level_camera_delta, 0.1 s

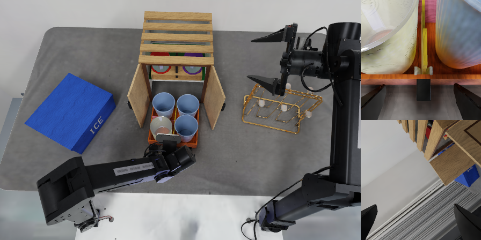R 187 461 368, -90 30 33, 5 80 -60, 86. L -28 830 250, 4 79 62, 100 0 -7, 76. Camera 855, 1 92 40, 100 -1 0

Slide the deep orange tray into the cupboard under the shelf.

R500500500500500500499 L500500500500500500501
